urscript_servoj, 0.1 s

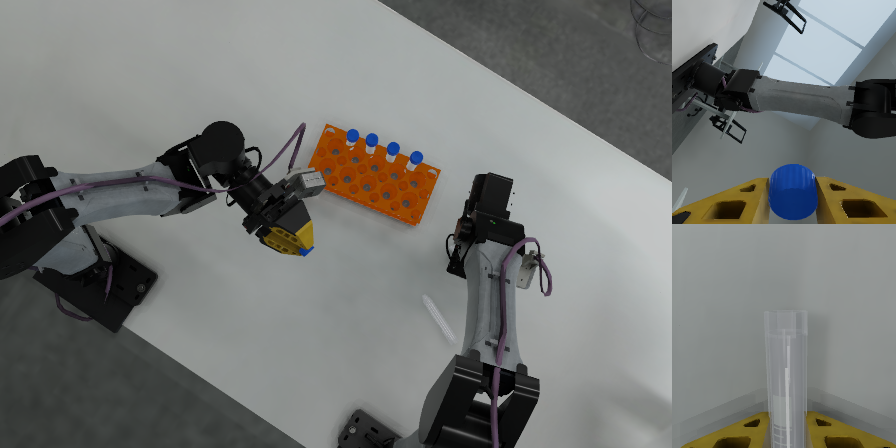R joints 17 120 83 -55 15 96, 371 -244 13, 4 -26 -97, -98 -19 1, 13. L joints -28 95 36 49 75 -111, 219 13 184, -23 -97 -4, 48 -15 86, 20. Camera 211 -50 971, 8 5 -100, 55 -84 0
servoj([0.2912, 2.0956, 1.4423, -0.9513, 0.2630, 1.6762]) # right
rq_move(219) # right
servoj([-0.4905, 1.6554, 0.6216, 0.8639, 1.3163, -1.9337]) # left
rq_move(202) # left

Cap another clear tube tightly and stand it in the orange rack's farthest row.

servoj([0.2898, 2.0529, 1.5181, -1.0767, 0.2569, 1.6359]) # right
rq_move(246) # right
rq_move(235) # left
